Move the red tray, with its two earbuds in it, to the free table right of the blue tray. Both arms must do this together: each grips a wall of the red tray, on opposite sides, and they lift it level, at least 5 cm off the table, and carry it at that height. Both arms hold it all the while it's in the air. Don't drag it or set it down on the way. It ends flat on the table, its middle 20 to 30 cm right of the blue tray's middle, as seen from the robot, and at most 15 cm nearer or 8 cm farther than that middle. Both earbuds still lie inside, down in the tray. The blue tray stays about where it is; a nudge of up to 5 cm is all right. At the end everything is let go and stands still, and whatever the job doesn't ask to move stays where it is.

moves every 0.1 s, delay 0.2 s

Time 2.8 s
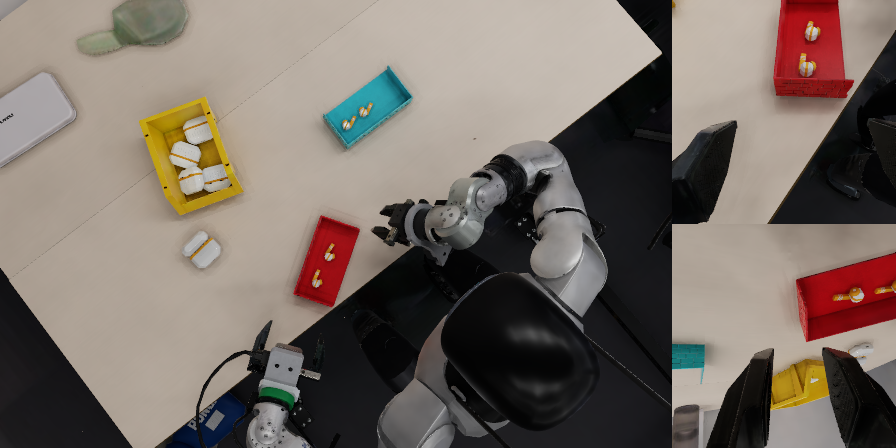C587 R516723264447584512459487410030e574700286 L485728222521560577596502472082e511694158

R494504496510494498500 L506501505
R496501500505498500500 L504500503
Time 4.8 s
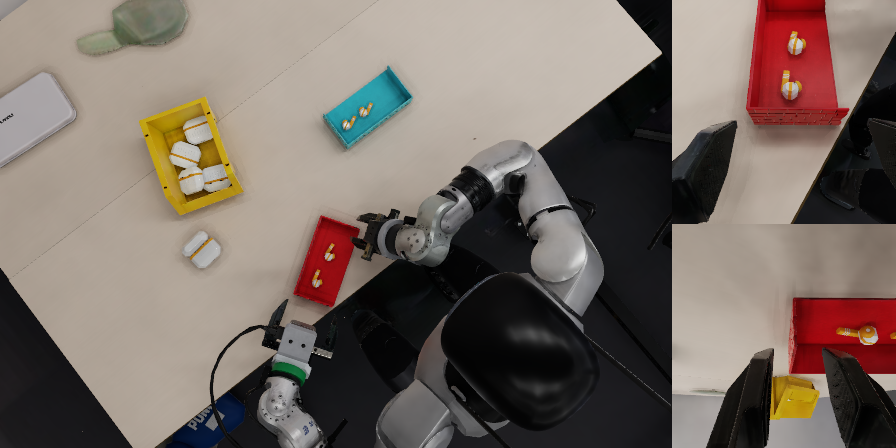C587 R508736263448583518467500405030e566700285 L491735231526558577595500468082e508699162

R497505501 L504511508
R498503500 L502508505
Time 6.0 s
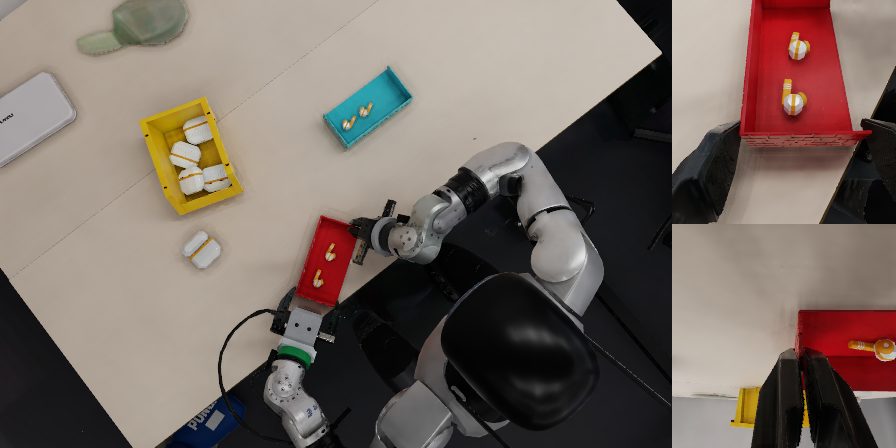C587 R507738264448583520467502406003e566701285 L492738235527558577595499468074e507701164

hold
hold
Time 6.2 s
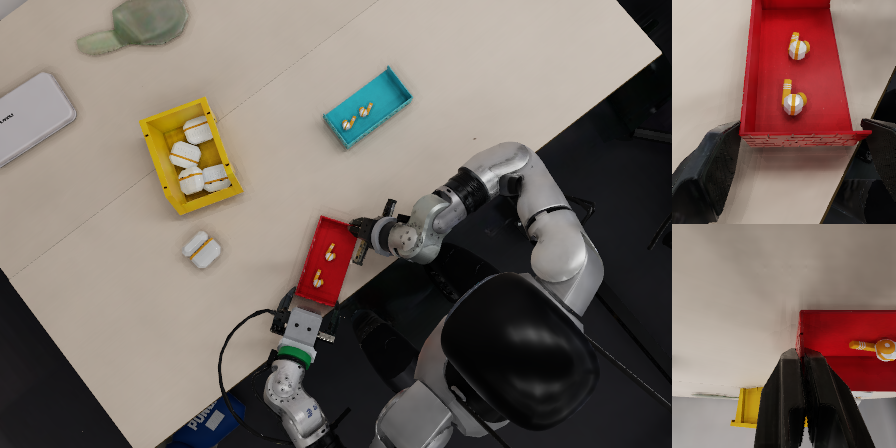C587 R507738264448583520467502406003e566701285 L492738235527558577595499468074e508701164

R500500498499500500504
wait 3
R500486500 L500486499
R500471499 L500471499
R499451500 L500451501
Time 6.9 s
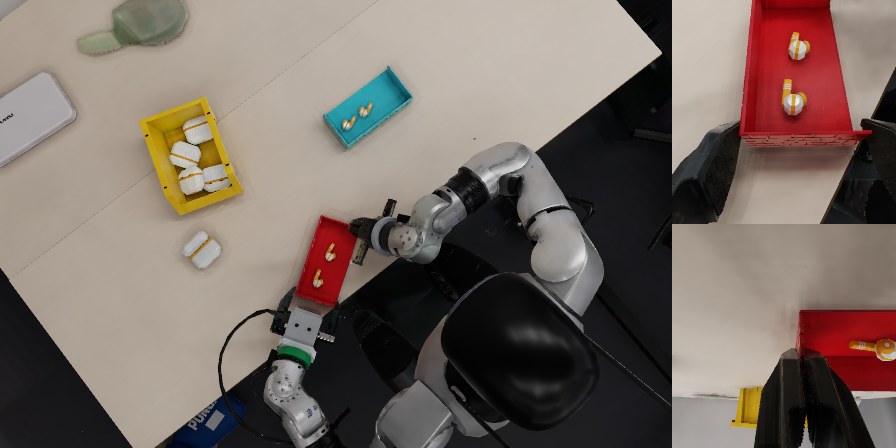C587 R507738264448584519467501406003e565700285 L492737234526559576595499468074e507700163

R500441502 L500441502
R501459501 L501458501
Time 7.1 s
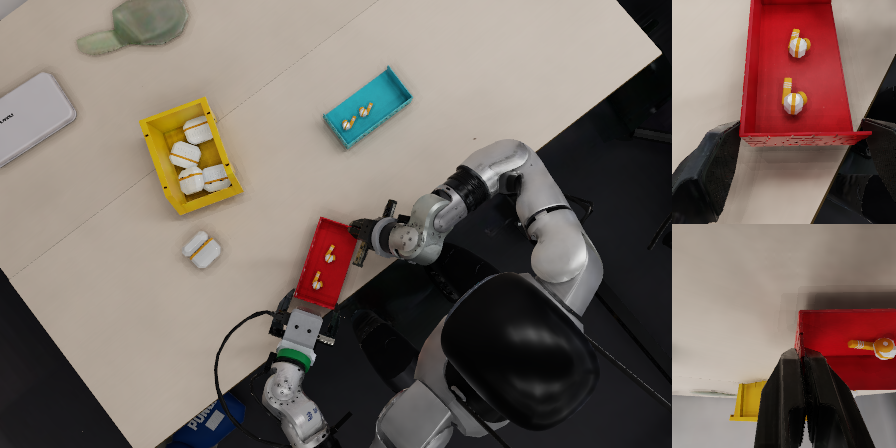C587 R507730263448583519467501406003e563697287 L492730234526560576595501467074e506698163

R502481500e496483506 L501479500
R501495500e499491504 L501494500
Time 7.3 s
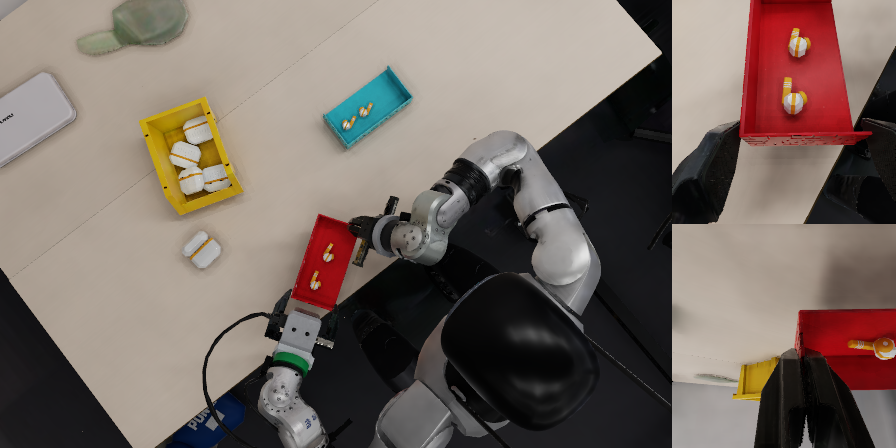C587 R507721264448583519467501406003e561693288 L492721234525560576595501467074e504695162

R500497501 L500496501
R499498501 L500497501
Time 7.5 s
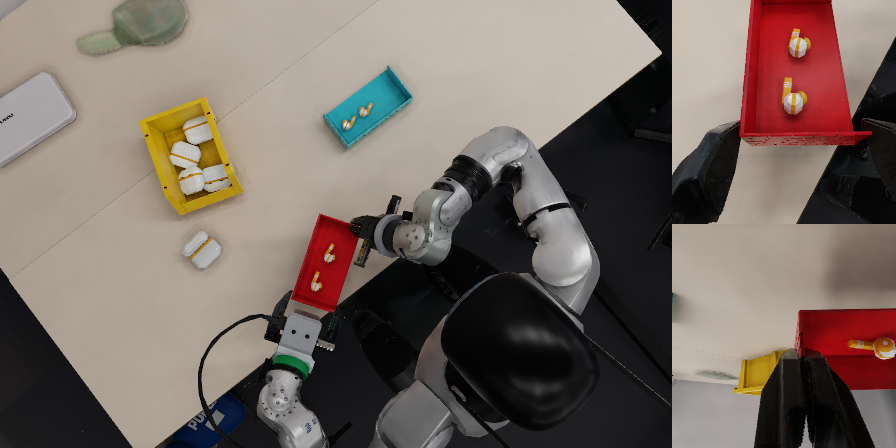C587 R507720264448583519467500406003e561691289 L492720234526560576595500468074e504695162

R499498502 L499497501
R499498502 L499498501
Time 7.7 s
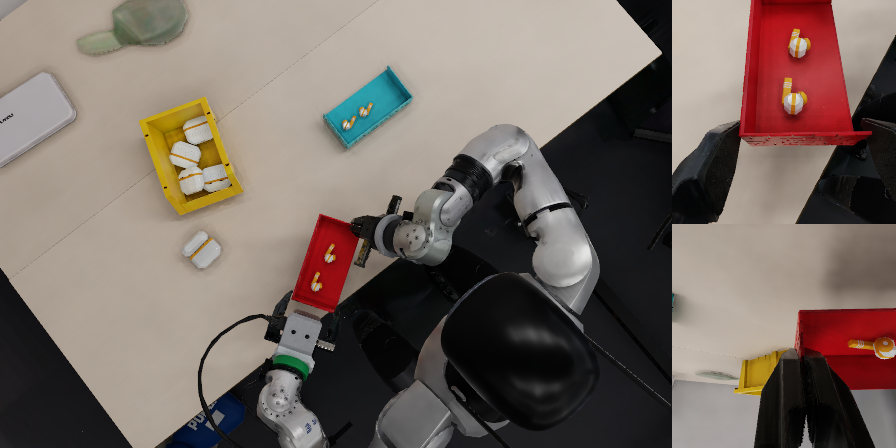C587 R507720263448584518467500406003e561691289 L492720234526560576595500468074e504695162

R499499501
hold
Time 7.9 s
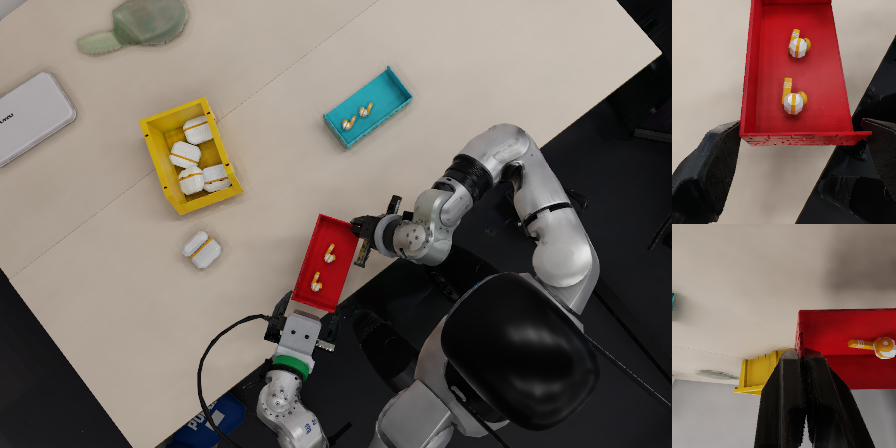C587 R507720264448583519467500406003e561691289 L492720234526560576595499468074e504694162

hold
hold
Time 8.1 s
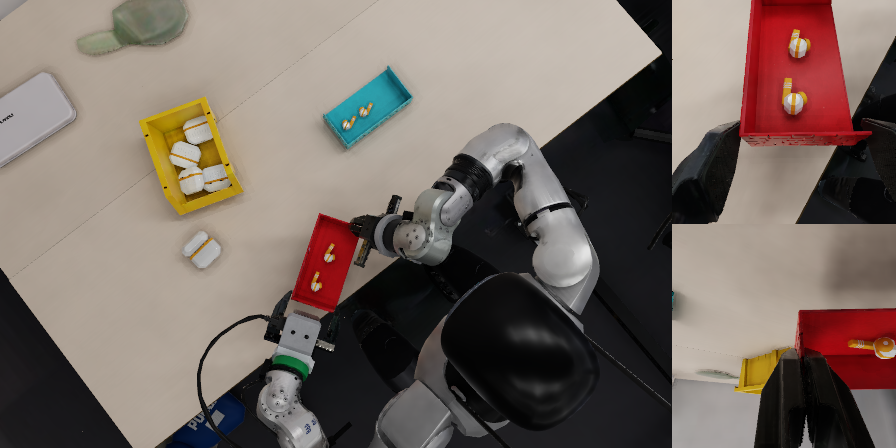C587 R507720264448583519467501406003e561690289 L492720234526559576595500468074e504694162

hold
R508500510 L507499510
R516500520500502500500 L514499520500501500500
R528500534500503500500 L526500535499503500500
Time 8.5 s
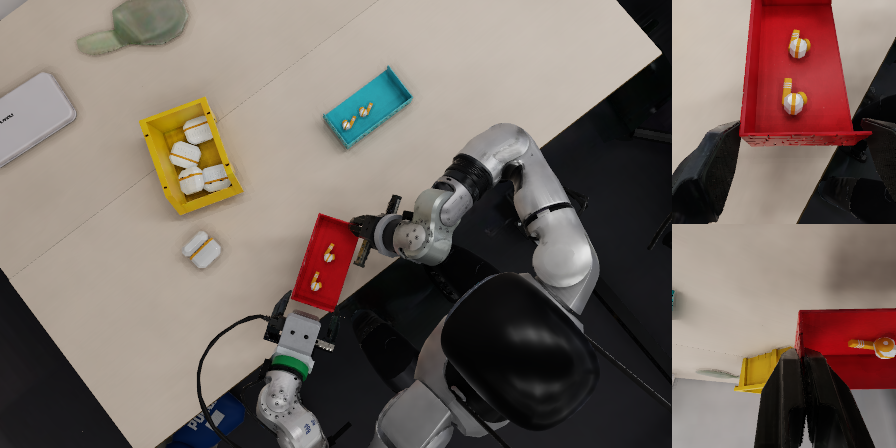C587 R507720264448583519467500406003e562690290 L492720235526559576595499468074e503695163

R536501541500503499500e557478511 L533503543499504500500
R541501545501503499500e564472504 L538505547498504500500
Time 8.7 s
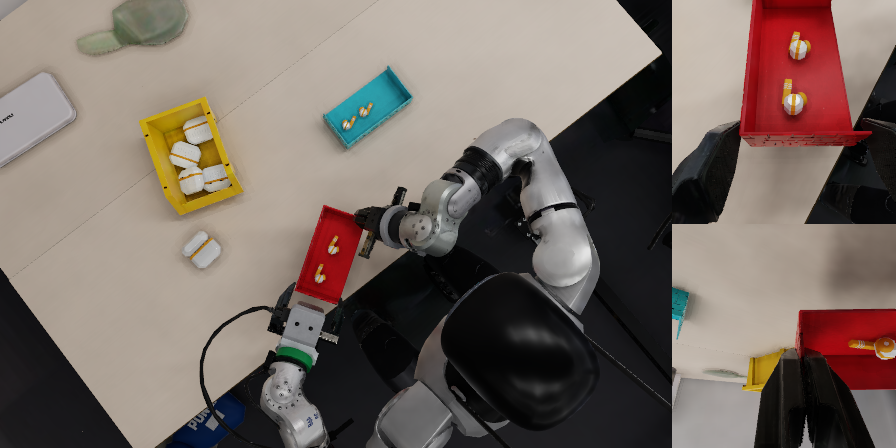C587 R511720270447583520464500407003e569688292 L496719241527558577594500467074e499696167

R543502544500503499500 L540507545497504499500
R542502543500502499500 L541508544496504499500e483520567
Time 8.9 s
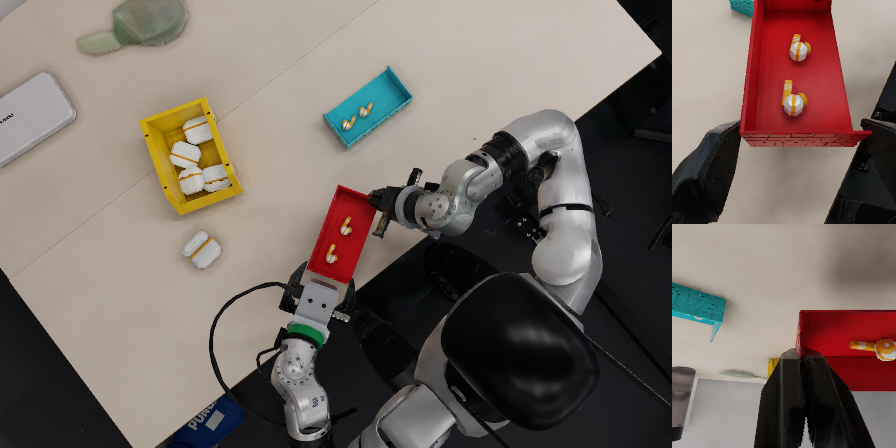C587 R518719279449583521461500408003e580683293 L502718250529558576593501464074e494700175

R541500543501502500500 L540508544497504500500e493516569
R541500543501501500500 L540508543497504501500
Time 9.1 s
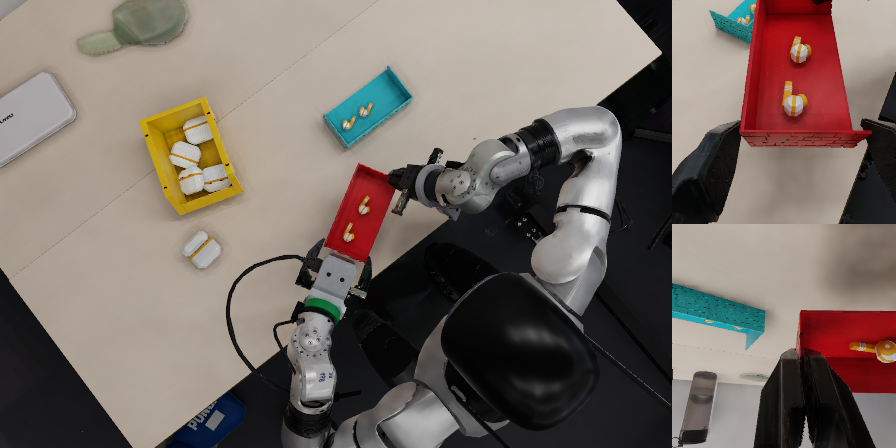C587 R526720287450583523458499409003e591677291 L509718259532558575592500461074e490703187

R541499544501502500500 L541507544497504501500
R540498545 L539506544498503502500
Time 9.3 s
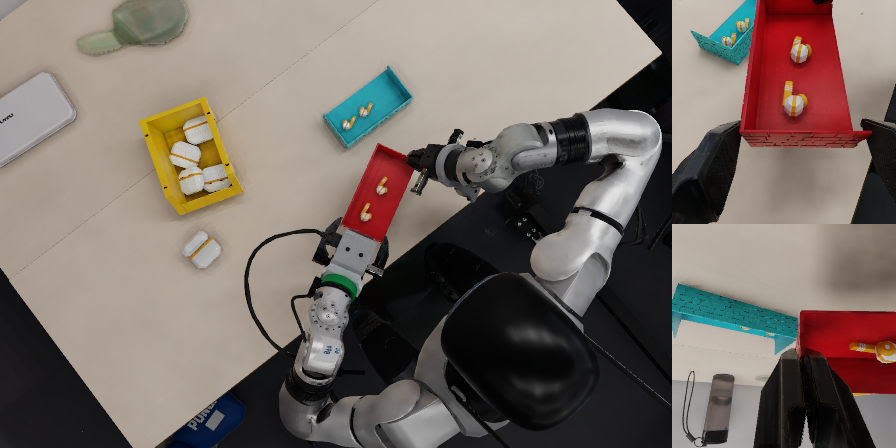C587 R536721296451584524455499410003e601669286 L518719269534558574591499458074e491707203

R540498545501502501500 L539505545498503502500e516496553
R542498545501502501500 L540505545499504502500e516490548
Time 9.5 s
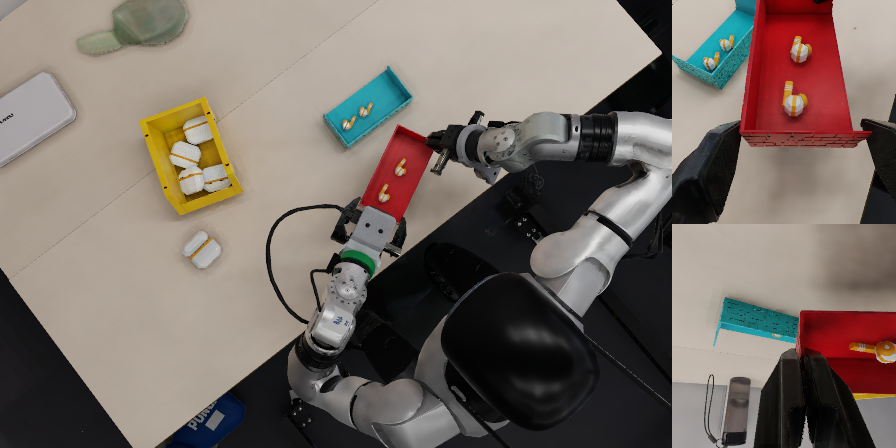C587 R544721304452584524454499411003e604662282 L525719277536559573590499456074e494708213

R544498545501503501500 L542504545499504501500
R547500545 L544503545500503501500
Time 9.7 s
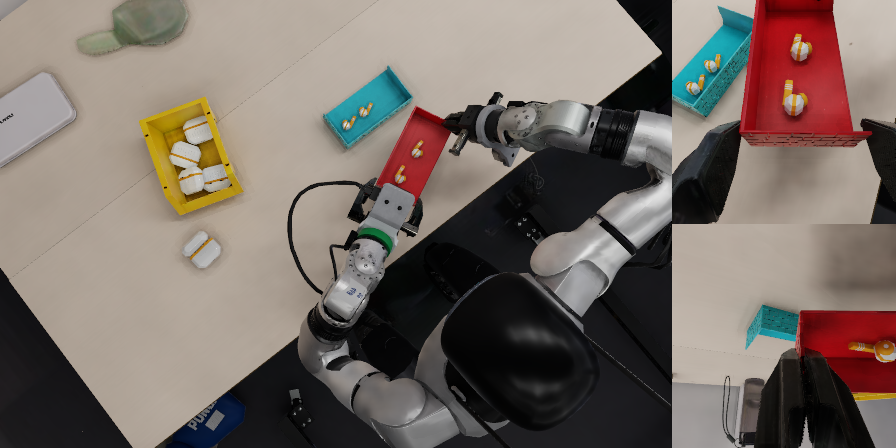C587 R549720310452584525453499412003e605659280 L529719283536560572589500455074e496707220

R547499545501502501500 L545502545500503501500
R548498545502503500500 L546501545501504501500
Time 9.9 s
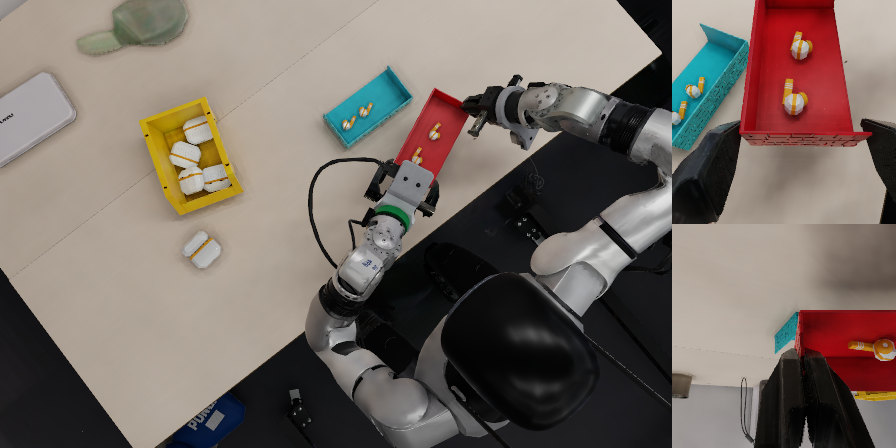C587 R559721319452584526451499413003e605657279 L539720293538560570588499453074e502704229

R550498543501503500500 L546501544501504501500
R551498543 L548500544501504501500
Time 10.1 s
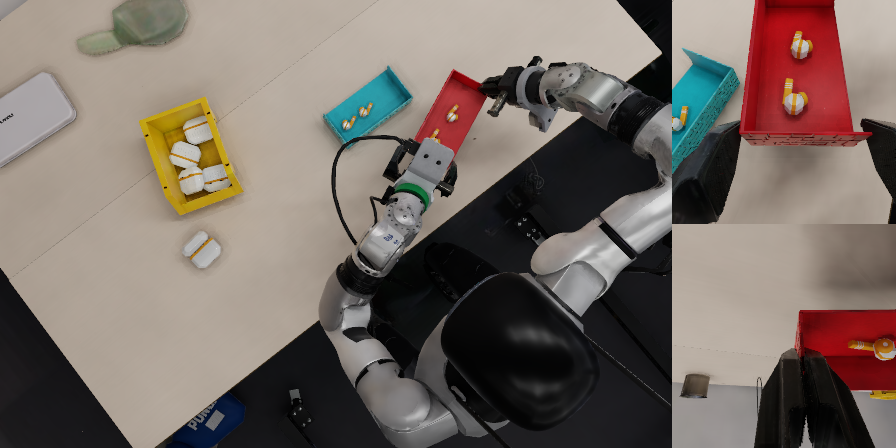C587 R567721326453584527449499414003e605659280 L546720301539561569588499452074e507701236

R553498542501502499500 L549499543501504500500
R547497535 L543499536502504500500
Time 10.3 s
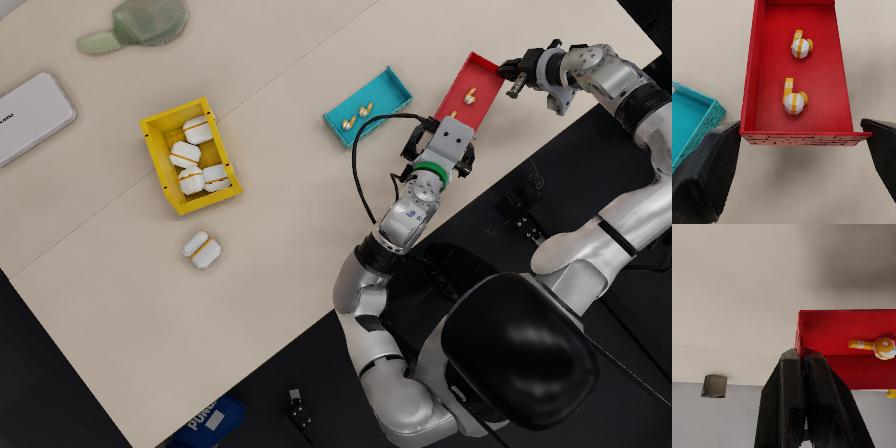C587 R573721332452584527448498415003e605662281 L552721306539561569587499451074e513697240

R540496528501502498500 L536498529503503500500
R530509510 L526510512503503500500
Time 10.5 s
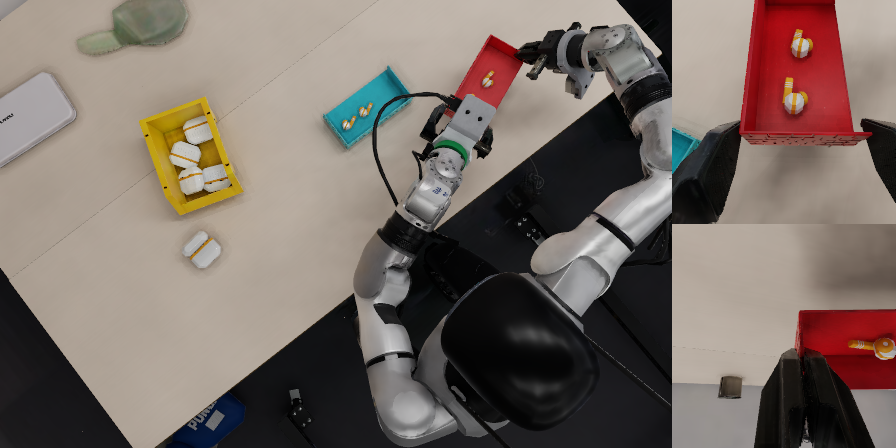C587 R580721339452583528447499415003e604668284 L559721313540562568587499450074e520691244

R525524495499502498500 L521524497502503500500
R522535485 L518533487502503500500
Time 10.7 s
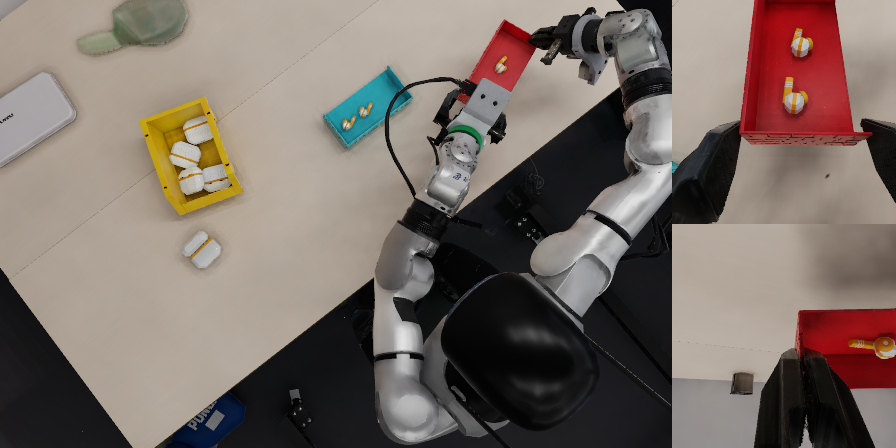C587 R584721343452583530447500415003e602672286 L563722317540561569587499451074e526688246

R516534487 L514532488504503503500
R510527493 L510525494504502504500
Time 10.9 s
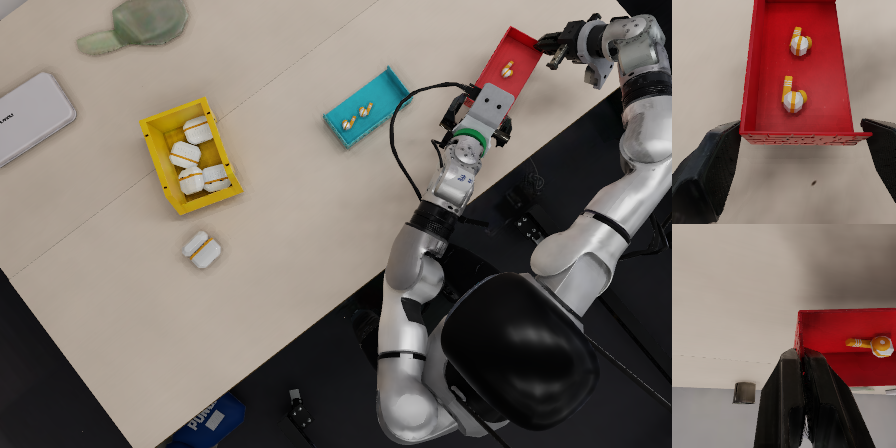C587 R588729339453584528447498415003e603674285 L567729314543561567586494450074e528691244

R507520498 L506518500505503505500
R506514500 L505511502504503504506
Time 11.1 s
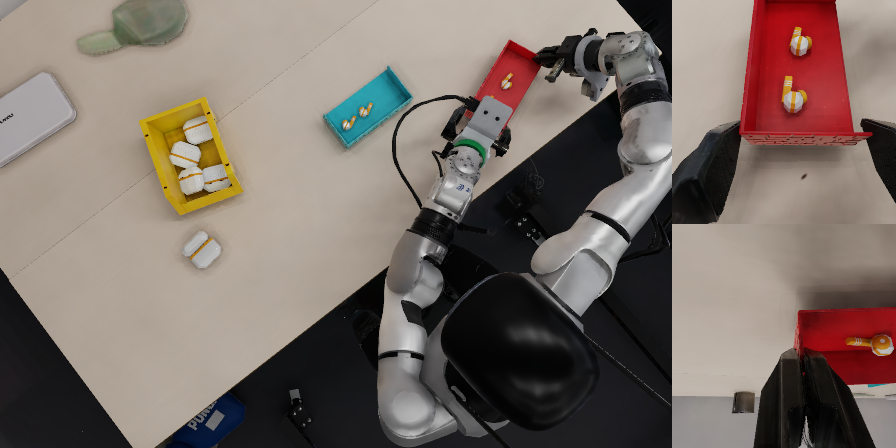C587 R589735338452583529447498416003e603677285 L568735312542561567587495450074e529694243

R508510499 L505506501504503503500
R508508496498500497500 L505504499502503503500
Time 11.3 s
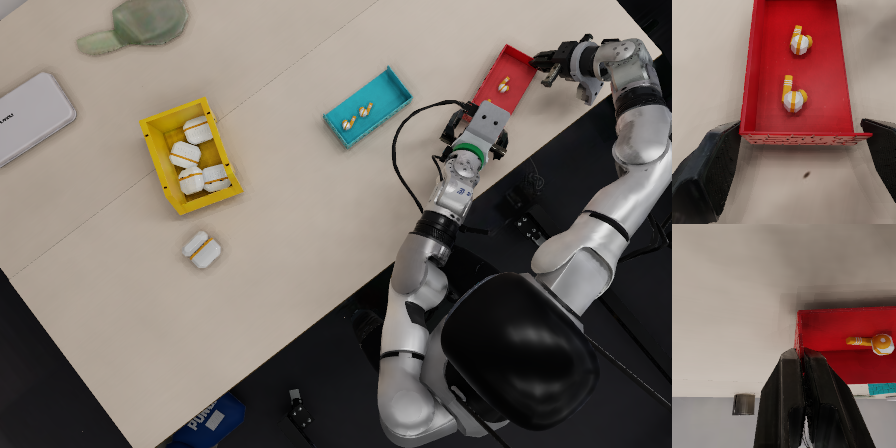C587 R588737339451582531446500416003e603680285 L568737313541560569587497451074e531694243

R507506495498499497500 L504503498501503503500
R507504495497499497500 L504503497500503503500
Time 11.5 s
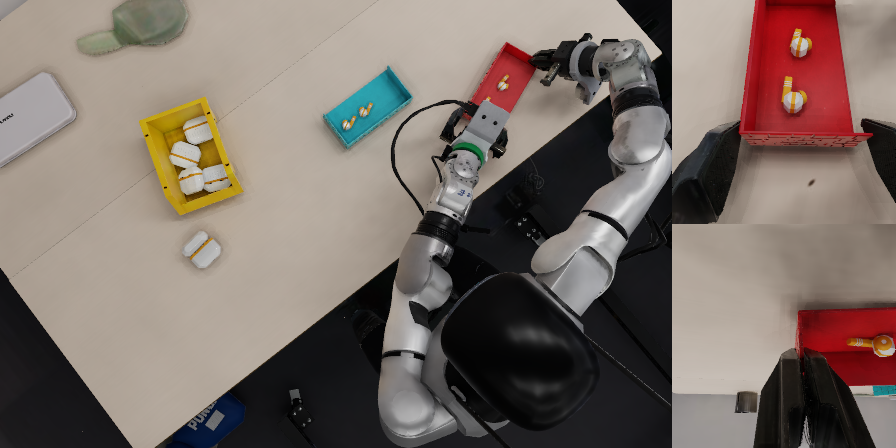C587 R588737339451581532445500416003e603680285 L568738314541559570587497451074e532694243

R507504495497499497500 L504502496500503503500
R507504494497500497500 L504502496500503503500
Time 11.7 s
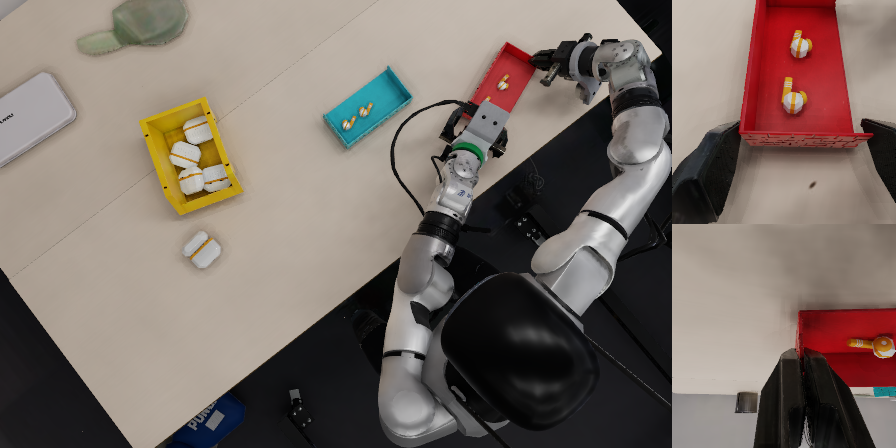C587 R588737339452582531446500416003e602681285 L568738314541558570587498451074e532694243

R507504494498500498500 L505502496500503503500
R507503496498500498500 L505502496500503503500
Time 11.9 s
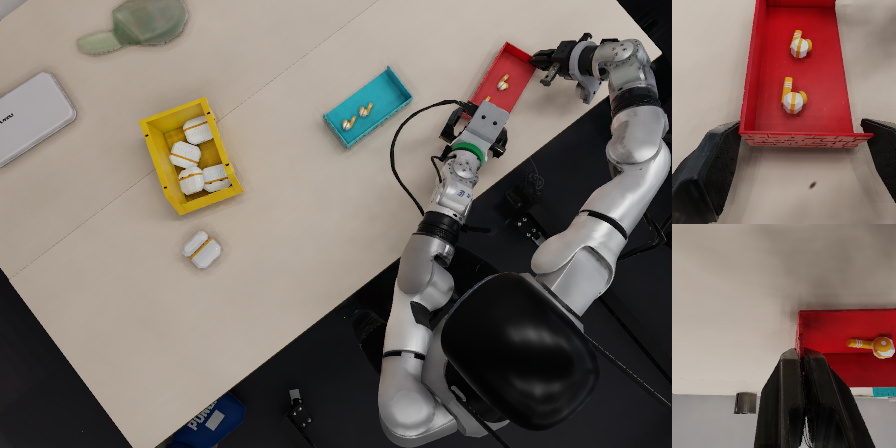C587 R589738339452582531446500416003e603681285 L568738314542558570587498450074e532694243

R505502498e497498502 L504502497500502503500
R504503497 L503502497499502503500
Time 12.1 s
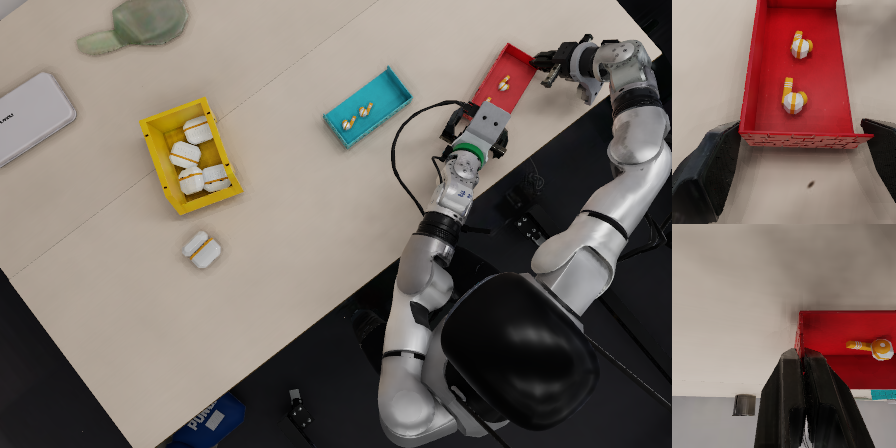C587 R589738338452582530447500415003e602681285 L568738313542558570587498450074e532694243

R504503497 L503502498499502502500
R503502498 L503502497500502502500
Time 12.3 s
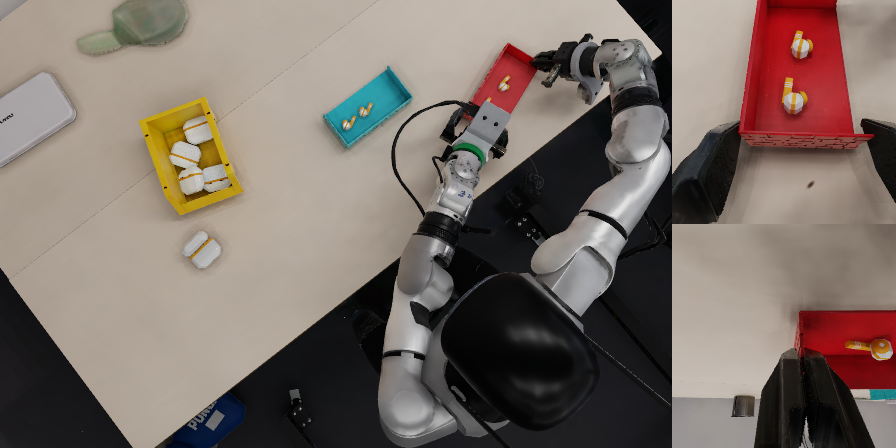C587 R589738338452583530447500415003e602681285 L568738313541559570587499450074e533693243

R502501499 L502502498
R501501499 L502501498
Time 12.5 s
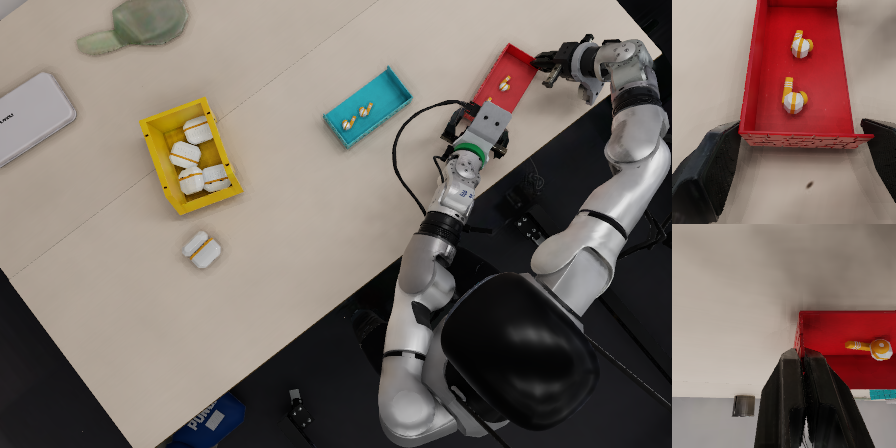C587 R590738338452583530447500415003e602680285 L568738313542559570586498450074e533694243

R501501500 L501502498499502502500
L501501498
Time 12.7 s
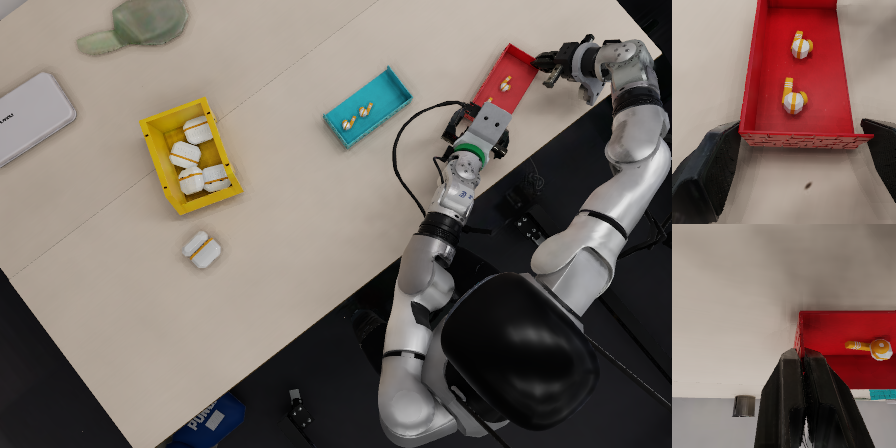C587 R590738338452583530447500415003e602680285 L568738313541559570586499450074e533694243

L501501498
hold
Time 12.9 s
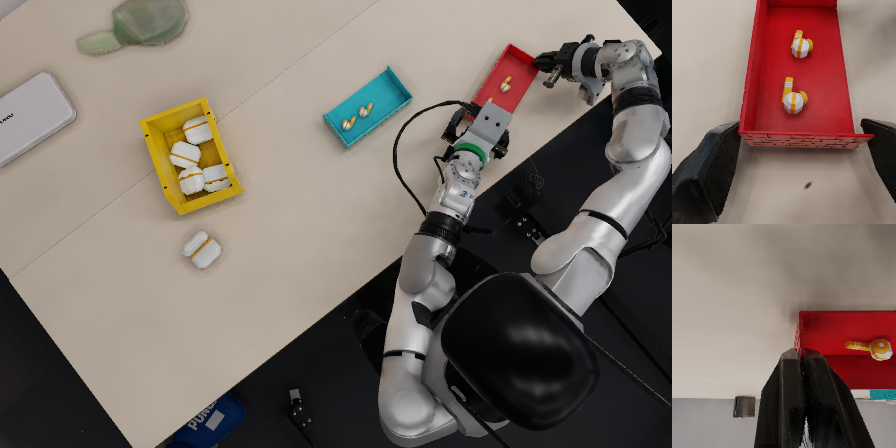C587 R590738338452583529447500415003e602680285 L568738313541559569586499449074e533693243

hold
hold
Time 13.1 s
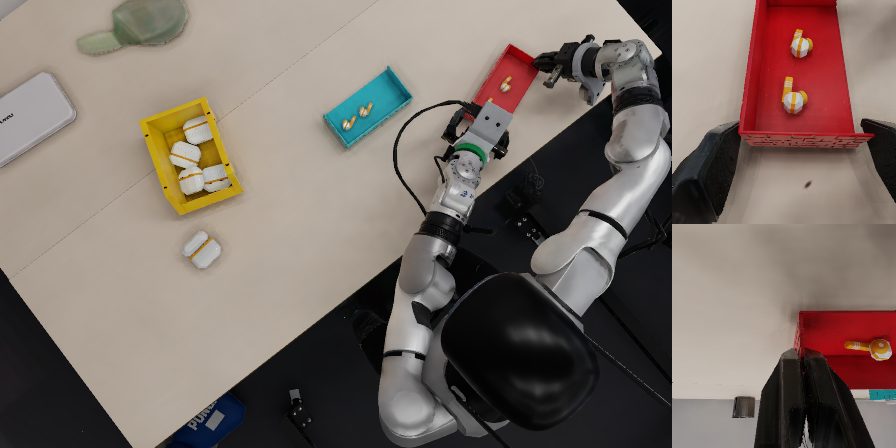C587 R590738338452583529447499415003e602680285 L568738313541559569586499449074e533693243

R499501500500501500527 L501500500500500500514
R500501500500501500527 L501500500500500500508
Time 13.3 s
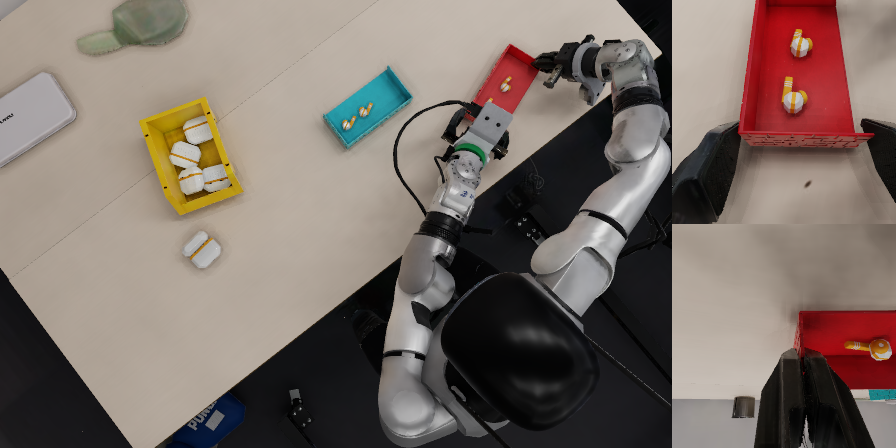C587 R590738338452583529447499415003e602681285 L568738313541559569586500449074e533694243

R499496505503500500518 L500496503502499499506
R501492508504500500500 L502493505503500498500
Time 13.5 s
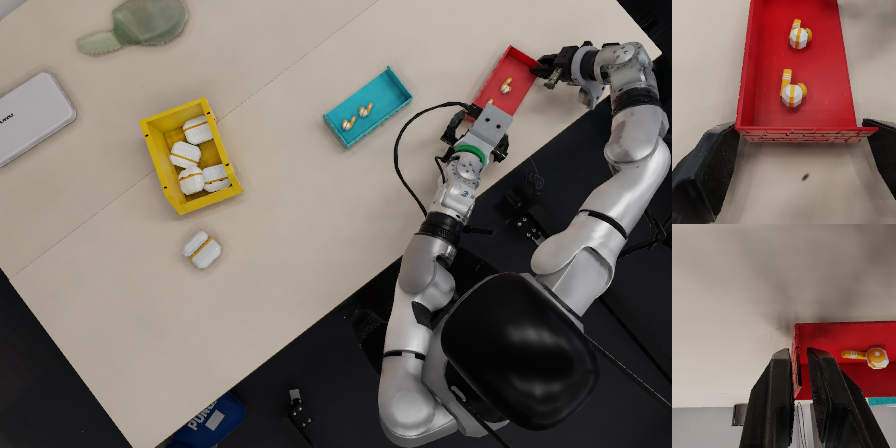C587 R590740335453584525447495415027e602681285 L568740312541562567585499448080e533694243

R501493507504500500500 L502494503
R501495505 L500497502
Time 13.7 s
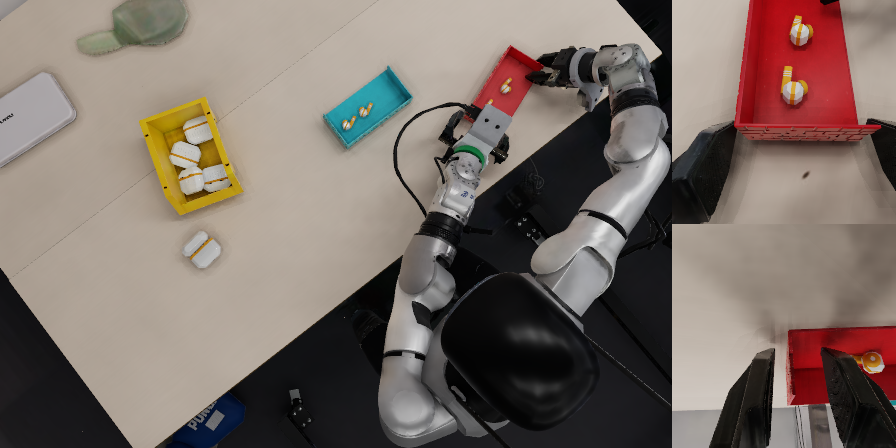C587 R590740337453584527447497415029e602681285 L569739312542561568585500448081e533693243

R500497503
R505490498 L499498499
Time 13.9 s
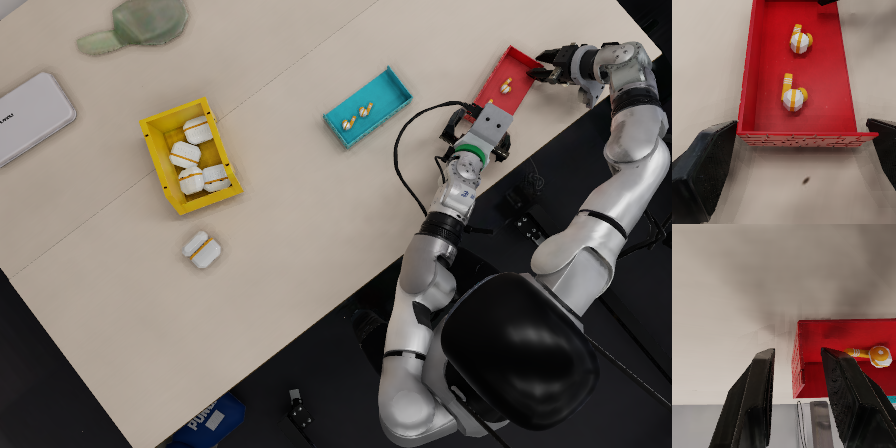C587 R590739337452583528447498415029e602681285 L569739313542560568585499448081e533693243

R510481494 L498496497
R513470490 L496493494
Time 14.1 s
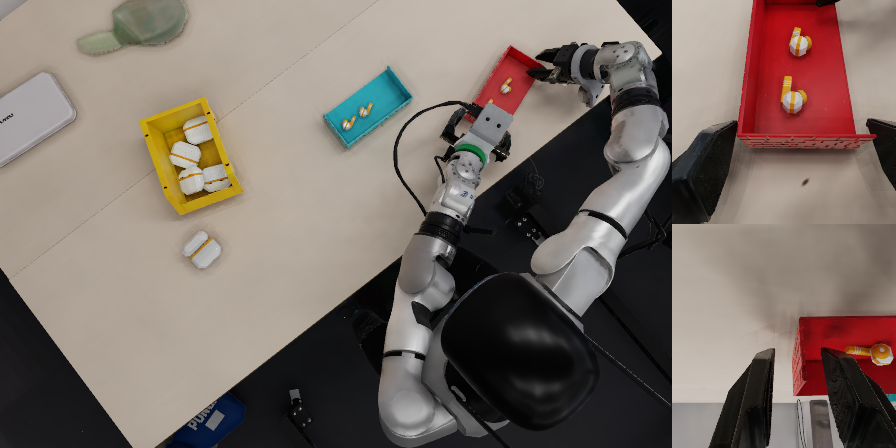C587 R591738337453584528447499415029e603679285 L569738313542560568585499448081e532694242

R512464489 L497490492
R505474493 L498485491
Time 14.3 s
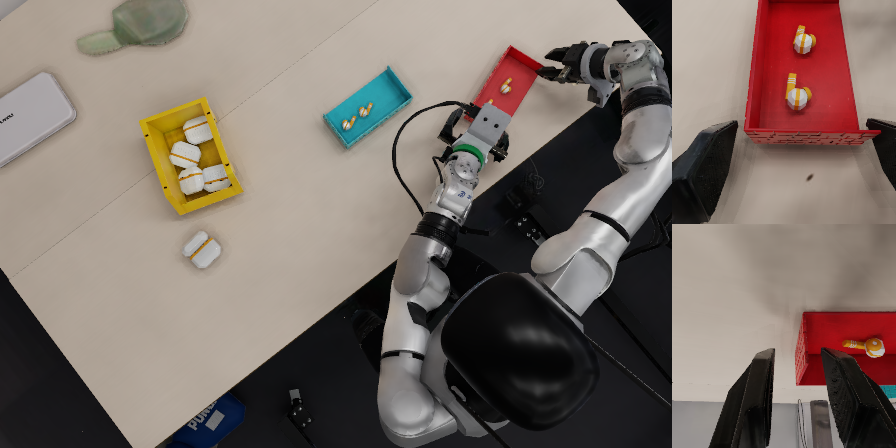C587 R595732335455585529446500416029e605673283 L567738312541560568586500448081e529696242

R498488497 L499482490
R496498499 L497472488
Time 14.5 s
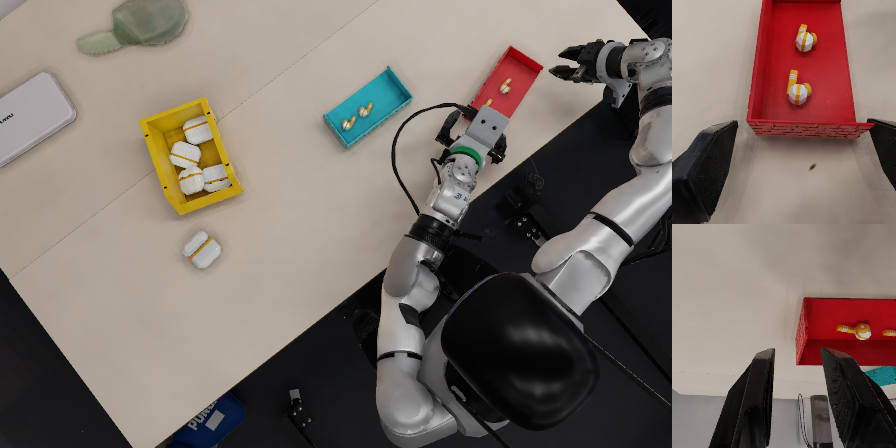C587 R597727334454584529447500415029e606670282 L566735310541560568585501448081e526698241

L495463487
L498472490
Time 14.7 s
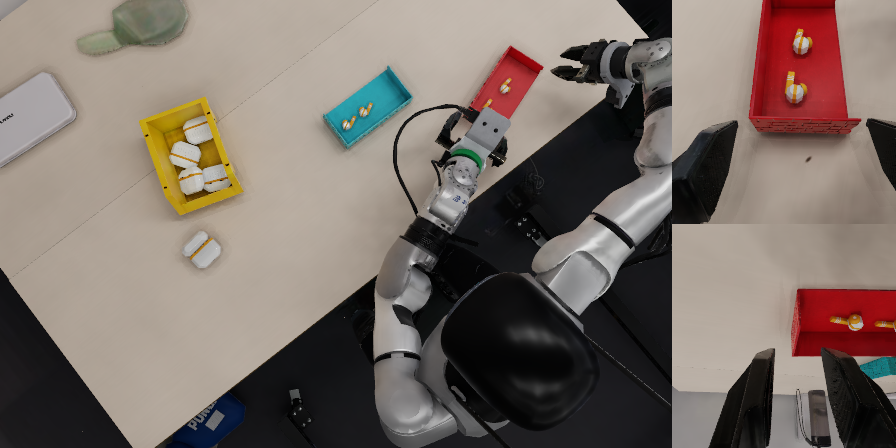C587 R596727334453584528447499415029e606669282 L565731308541560568585501448081e523698241

L501484495
L501495499
